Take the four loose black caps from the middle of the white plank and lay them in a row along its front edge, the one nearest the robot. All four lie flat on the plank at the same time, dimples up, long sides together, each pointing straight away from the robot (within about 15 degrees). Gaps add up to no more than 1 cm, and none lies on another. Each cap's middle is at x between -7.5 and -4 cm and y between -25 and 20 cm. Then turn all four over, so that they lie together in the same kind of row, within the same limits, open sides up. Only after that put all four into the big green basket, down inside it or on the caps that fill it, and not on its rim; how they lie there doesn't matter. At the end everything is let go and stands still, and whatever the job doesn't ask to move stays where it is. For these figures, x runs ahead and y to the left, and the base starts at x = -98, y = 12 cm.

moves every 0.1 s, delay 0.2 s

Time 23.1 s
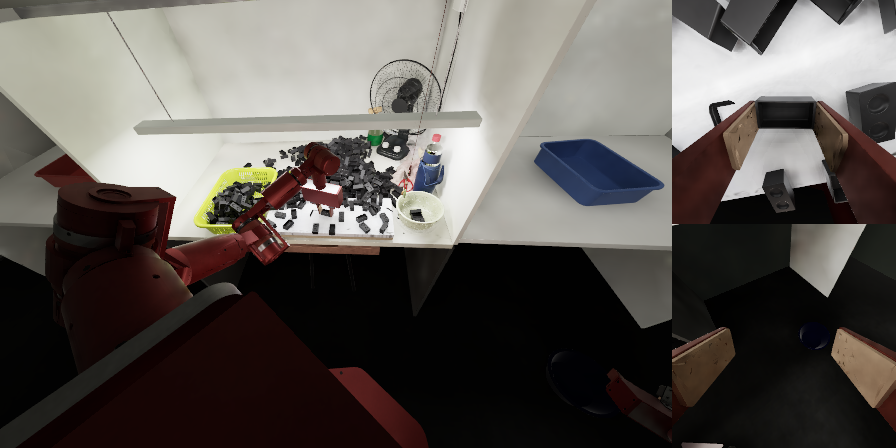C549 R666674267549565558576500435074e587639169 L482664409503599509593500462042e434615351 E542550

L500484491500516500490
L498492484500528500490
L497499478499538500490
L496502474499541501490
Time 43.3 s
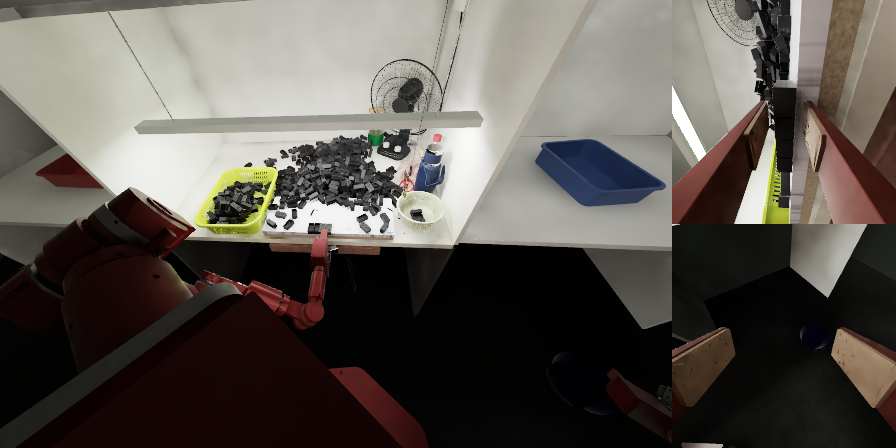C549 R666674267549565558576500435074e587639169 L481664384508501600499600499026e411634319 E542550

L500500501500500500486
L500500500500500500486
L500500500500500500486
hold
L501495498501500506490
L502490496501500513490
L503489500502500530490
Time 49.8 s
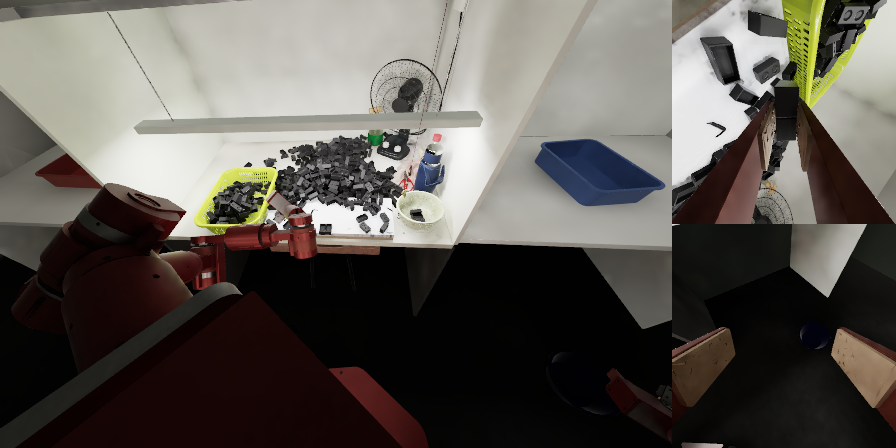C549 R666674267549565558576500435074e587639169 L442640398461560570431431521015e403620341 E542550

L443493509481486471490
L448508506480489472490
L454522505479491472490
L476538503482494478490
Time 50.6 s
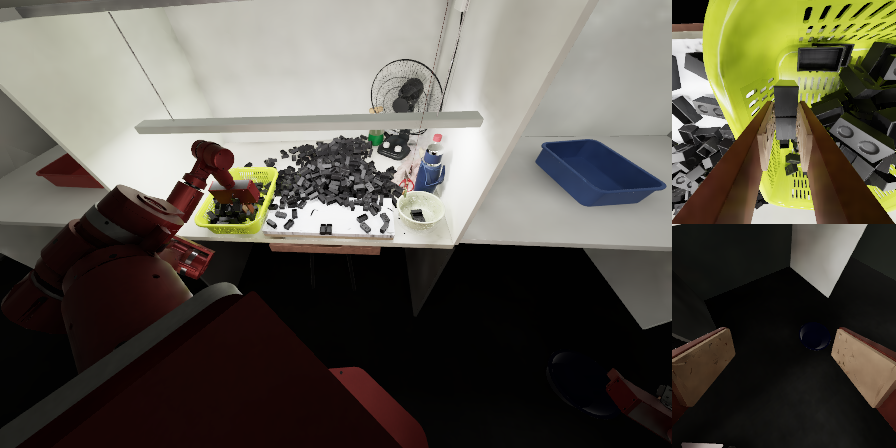C549 R666674267549565558576500435074e587639169 L409654404507598516401506508015e381615334 E542550

L499508500
L500504500501500500514
L500501500501500500507
hold
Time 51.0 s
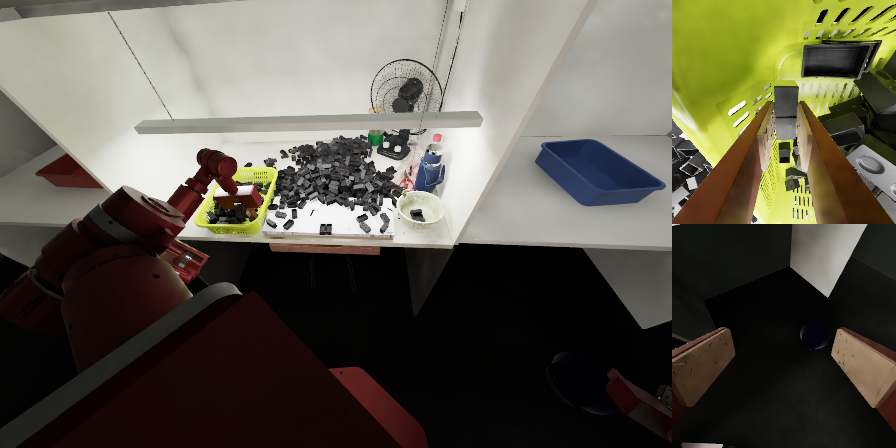C549 R666674267549565558576500436074e587639169 L409660405508599515401507508020e379614332 E542550

hold
hold
hold
hold
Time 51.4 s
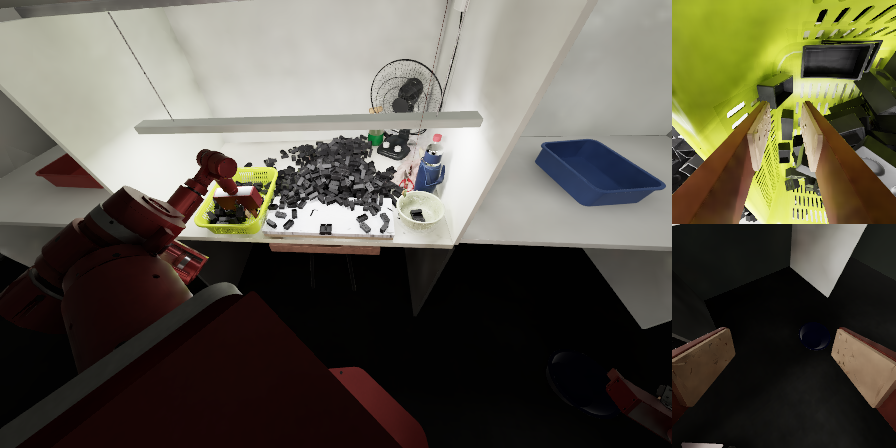C549 R666674267549565558576500436074e587639169 L409660405508598515401507509023e378614332 E542550

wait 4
L501489499
L501477499
L501461497
L502449495e489475517
L514461497503488497506e498489511
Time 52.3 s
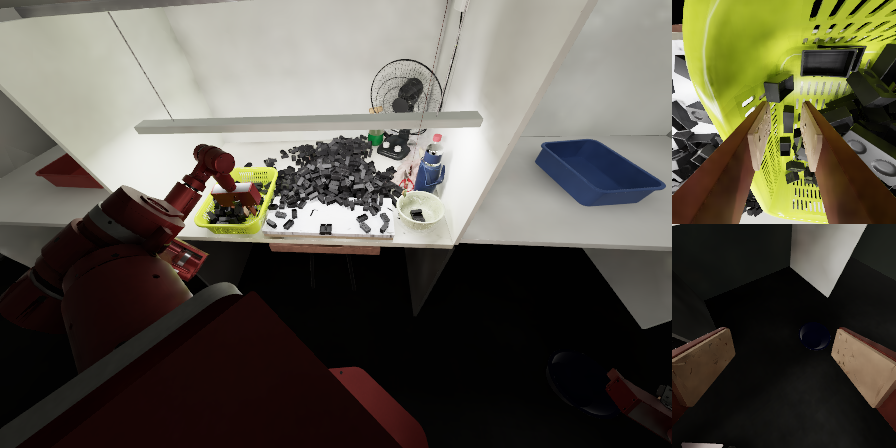C549 R666674267549565558576500436074e587639169 L410653404508599515401507508023e378613334 E542550

L525476497506475494506
L530490497509468492500
L529499498511463491500
L529502496513463492500
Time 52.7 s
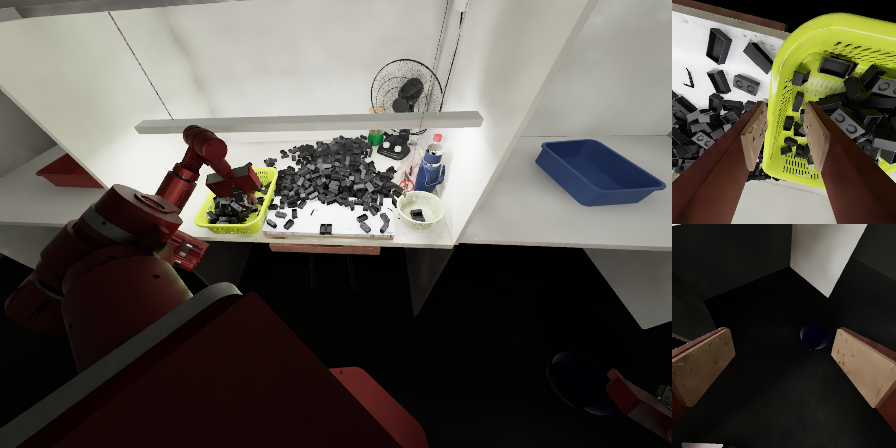C549 R666674267549565558576500435074e587639169 L417639402509597524403514481028e380611337 E542550

L529503496514463494500
L530504495516463495500
L532504495517464496500e543523488
L536506493519464498500e549520488
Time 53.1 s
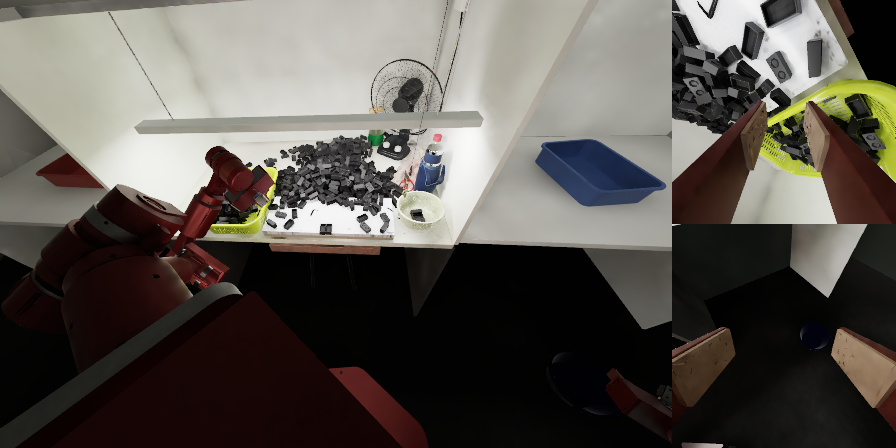C549 R666674267549565558576500435074e587639169 L429639401498588547432533435028e395624331 E542550

L538506492521464500500
L545507489526469501500
L551509486529473502500
L553514480530486501500
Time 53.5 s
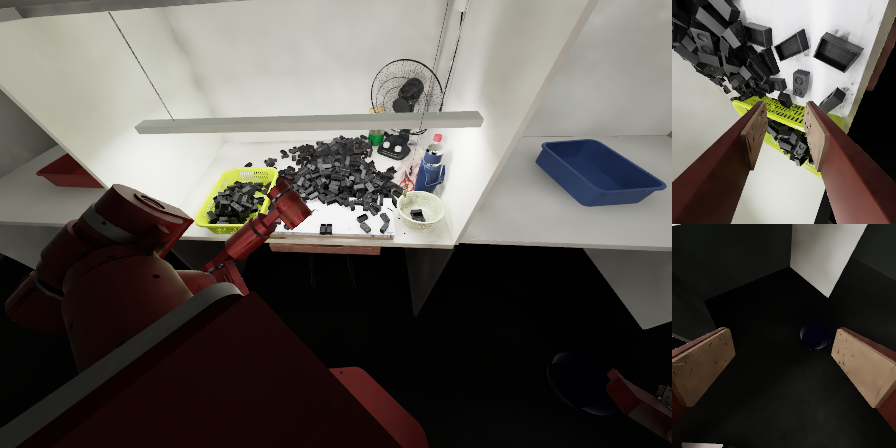C549 R666674267549565558576500435074e587639169 L445642398469571564476559423028e416633325 E542550

L554517477532498501500
L548523471531512497500
L542524468530523495500
L529531474524527492500
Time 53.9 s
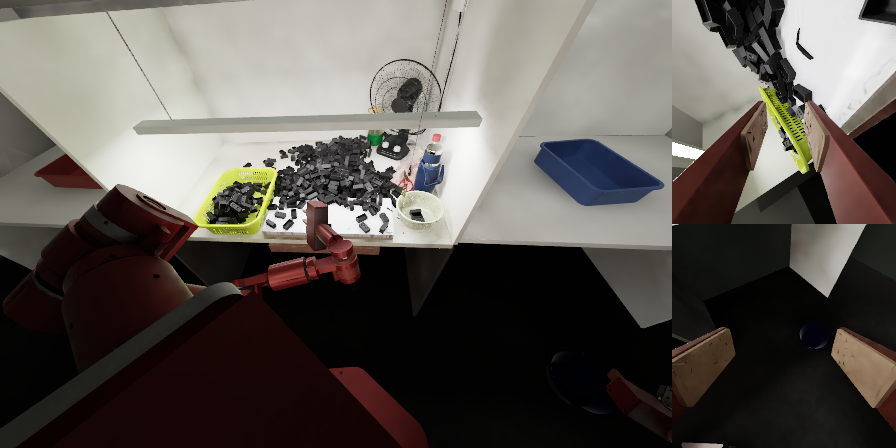C549 R666674267549565558576500435074e587639169 L468648389459535584489590457028e429637313 E542550

L521534483519529489500
L509527494513521492500
L504520503508515495500
L502509504503508497500
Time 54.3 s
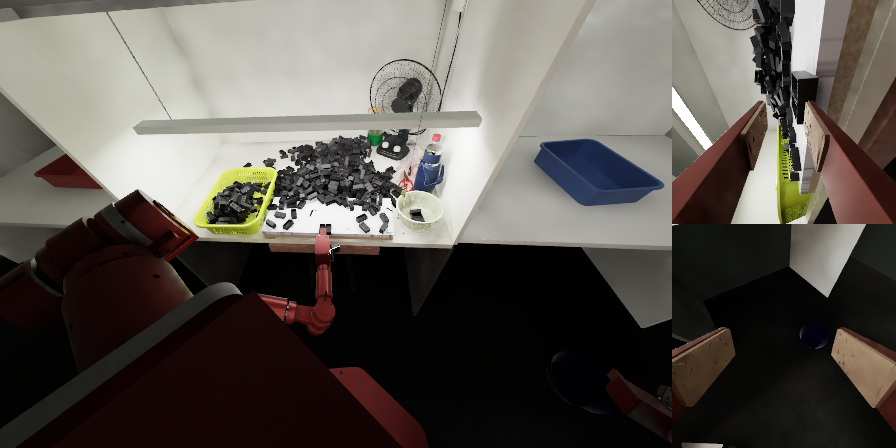C549 R666674267549565558576500435074e587639169 L480661380498506600496600494028e414638306 E542550

L500501501
L500500500
hold
hold
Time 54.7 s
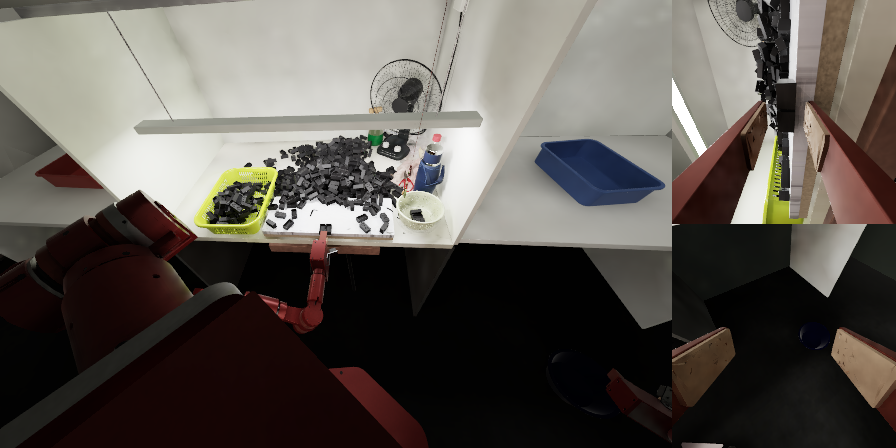C549 R666674267549565558576500435074e587639169 L481664381508501600499600499028e409636309 E542550

L501500507
L502499514500499499500
L501499510501499499495
L501500504500500500495
L500500501500500500475
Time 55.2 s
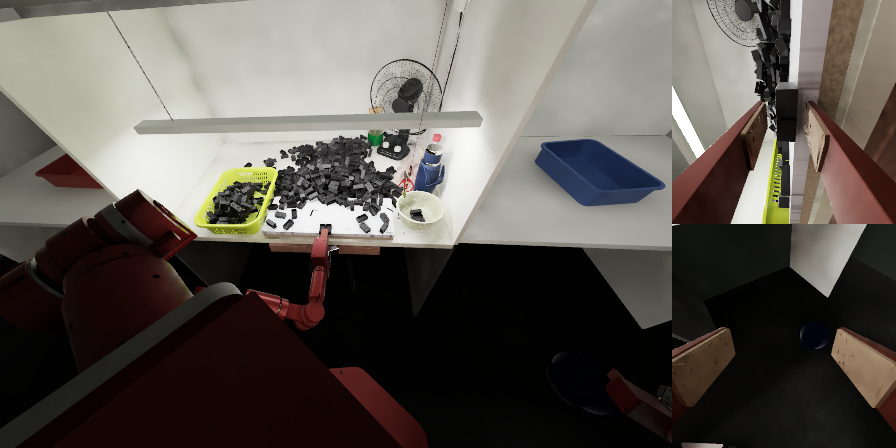C549 R666674267549565558576500435074e587639169 L482664384508501600499600499027e410636310 E542550

L500500501500500500476
L500500501500500500486
L500500500500500500486
L500500500500500500486
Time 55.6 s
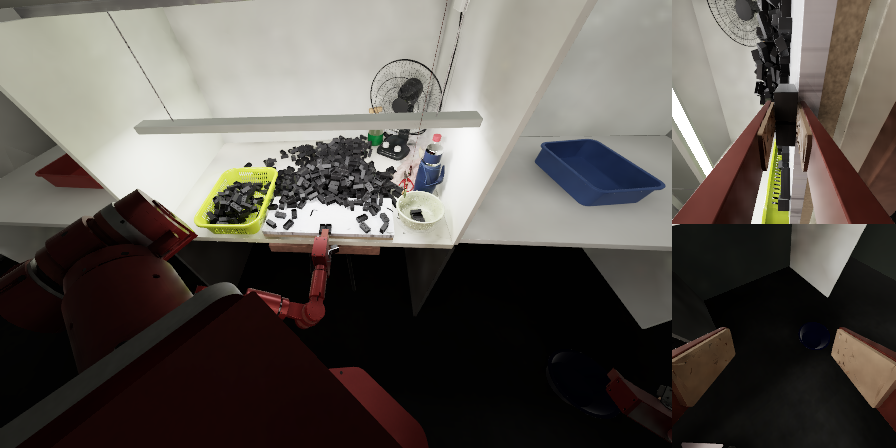C549 R666674267549565558576500435074e587639169 L482664385508501600500600499015e410636310 E542550

hold
L498494498499499501490
L495488496497497501490
L493484501494494500490
L492481507491491500490
L477473512483486500490
L464467515477481499490
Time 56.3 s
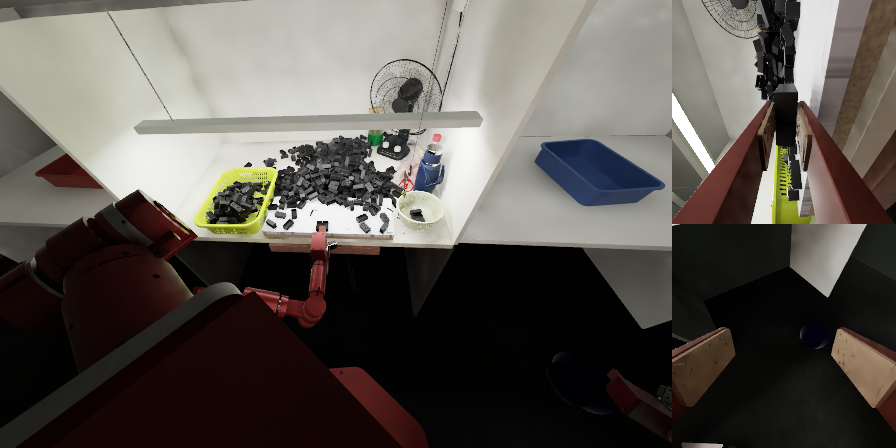C549 R666674267549565558576500435074e587639169 L480659385503506600498600494015e409636310 E542550

L453471515475482496490
L446475514474484494490
L441479513474489493490
L441482512475495492490
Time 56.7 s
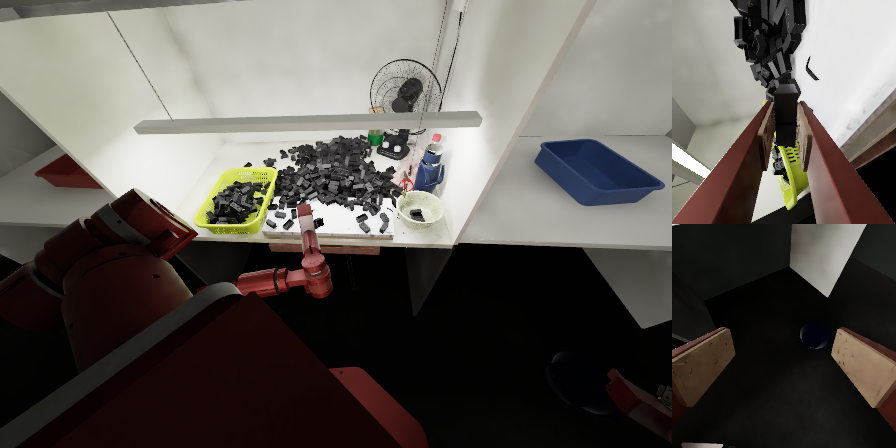C549 R666674267549565558576500435074e587639169 L465647391479536591504593464015e412637310 E542550

L439486511475502492490
L440488510475507491490
L439490508475513493490
L439492507474519494490
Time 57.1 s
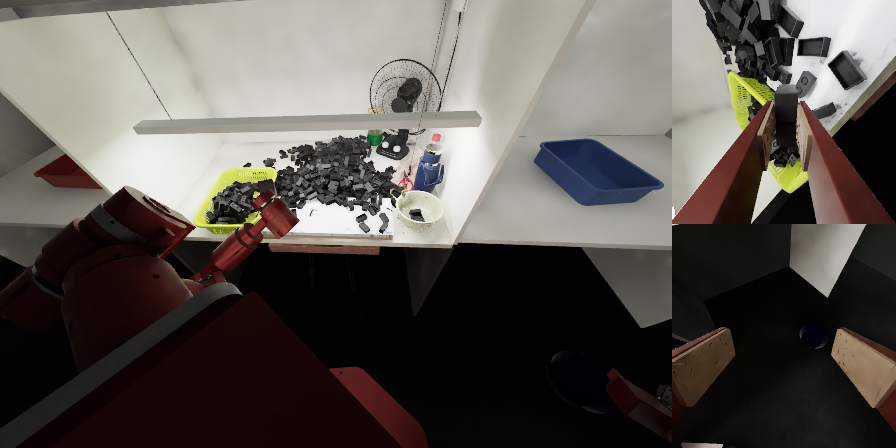C549 R666674267549565558576500435074e587639169 L435639396480575563515566427015e405633321 E542550

L439501506473523496490
L440509506474526498490
L464530505480521500490
L489549505486515501490
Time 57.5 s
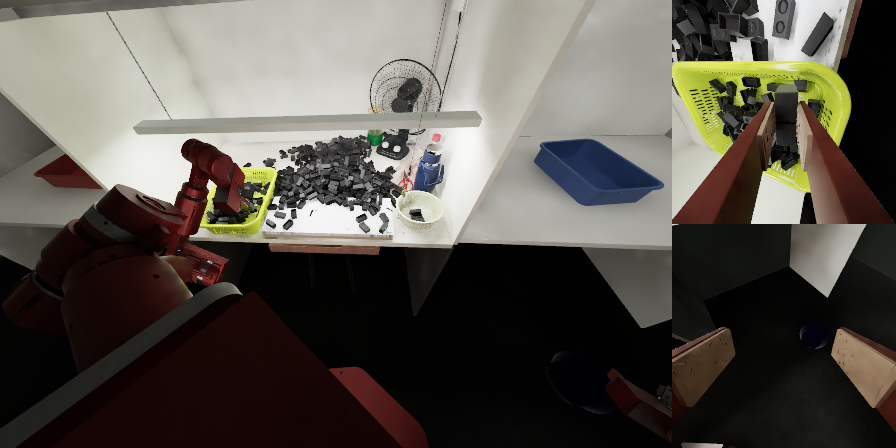C549 R666674267549565558576500435074e587639169 L408639399500595530490530405015e389622331 E542550

L498543503493508501490
L500529502
L500517501
L500508500
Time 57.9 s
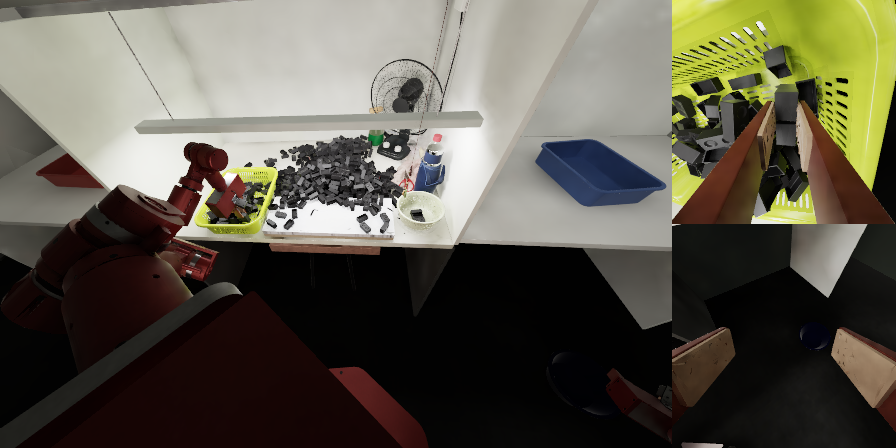C549 R666674267549565558576500435074e587639169 L402655401504599513471514405015e383618332 E542550

L500503500500500500514
L500501500500500500507
hold
hold
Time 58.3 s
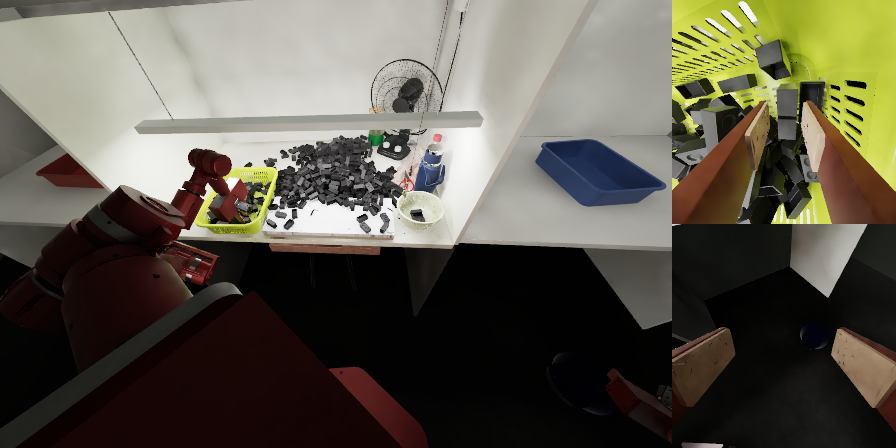C549 R666674267549565558576500435074e587639169 L402658401503599513471514405025e384620330 E542550

hold
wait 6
L500490500
L501480499
L501467497
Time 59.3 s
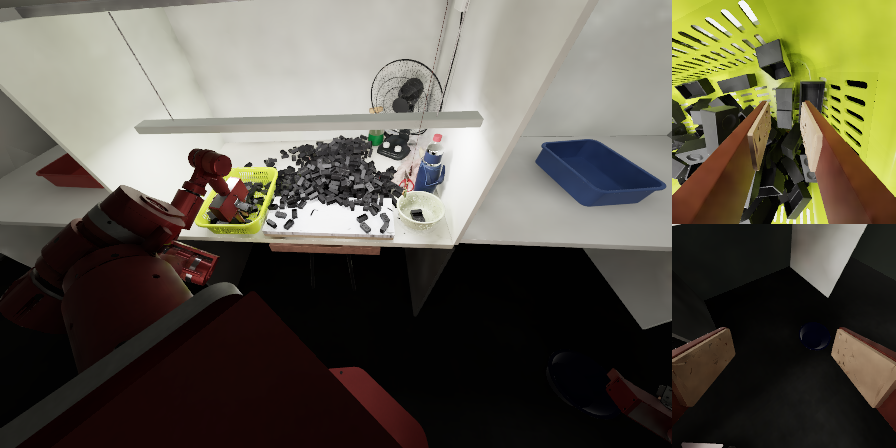C549 R666674267549565558576500435074e587639169 L402658401503599513471513405023e383619331 E542550

L500457494
L501457490500500500528
L503460486500500500528
L503472486501500500529
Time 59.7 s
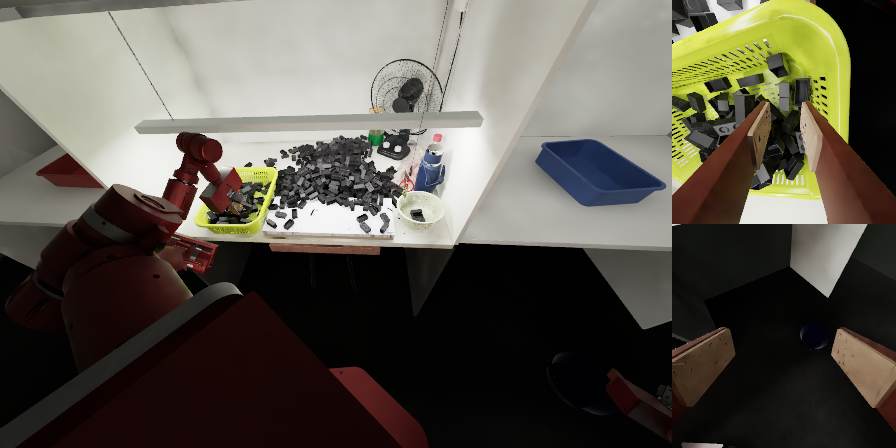C549 R666674267549565558576500435074e587639169 L402643398503599513471513405034e383616336 E542550

L503483487501500499524e494494501
L502492492500500499505e493495499
L500498498
hold
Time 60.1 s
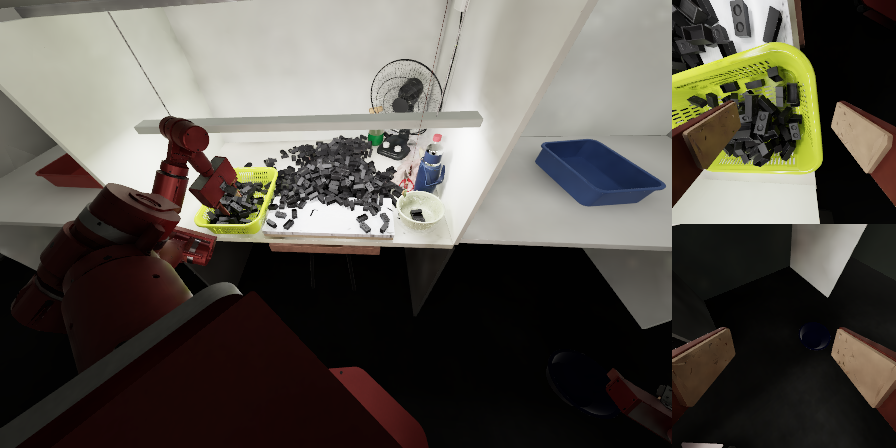C549 R666674267549565558576500435074e587639169 L404633393504599514471514405074e383613339 E542550

hold
hold
hold
hold
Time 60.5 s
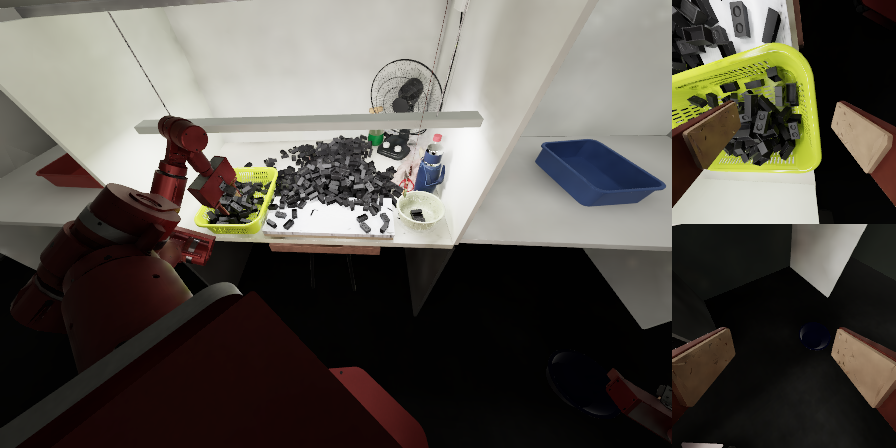C549 R666674267549565558576500435074e587639169 L404632393504599514471514405074e382613339 E542550

hold
hold
hold
hold
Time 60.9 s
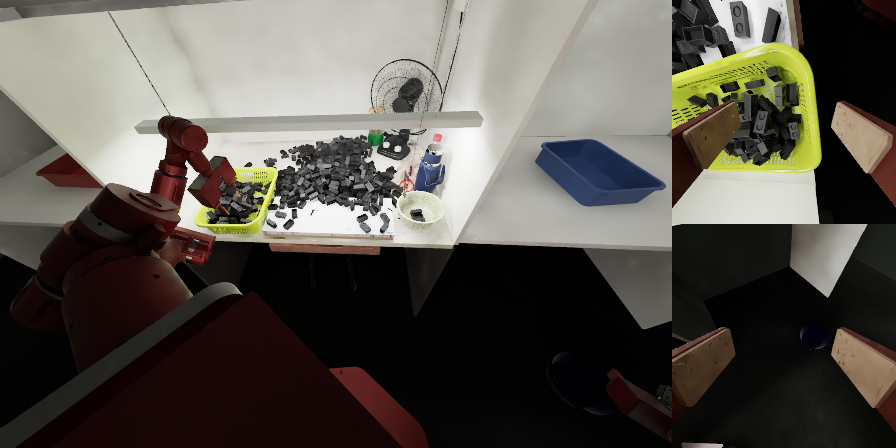C549 R666674267549565558576500435074e587639169 L403632393504599514471514405074e382613339 E542550

hold
hold
hold
hold
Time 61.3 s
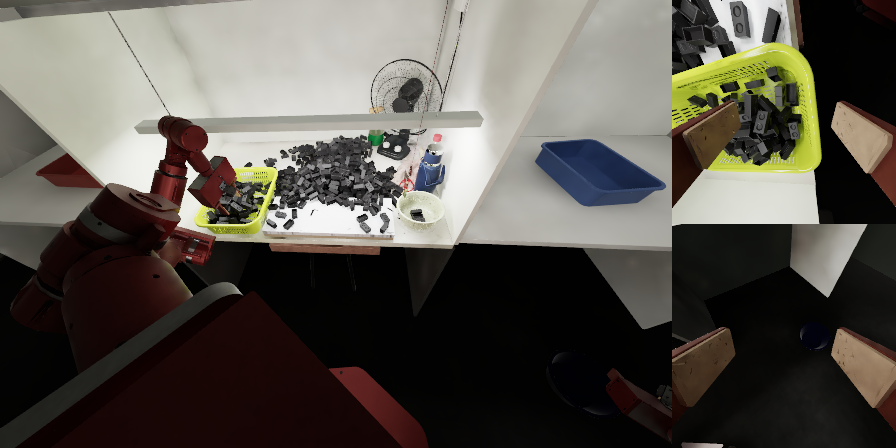C549 R666674267549565558576500435074e587639169 L404632393504599514471514405074e382613339 E542550

done
